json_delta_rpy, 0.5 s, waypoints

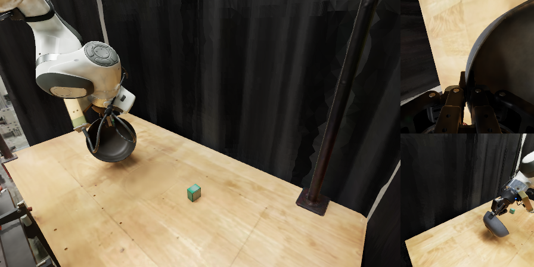R 517 229 175, 11 67 -73, -12 -72 -68, 5. Camera 296 -504 489, 61 63 -49, 71 -70 -2

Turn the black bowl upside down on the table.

{"arm": {"position": {"x": -1.8, "y": -77.3, "z": 14.8}, "rotation": {"roll": 40.3, "pitch": -6.4, "yaw": -3.2}, "grip": 0.00}}
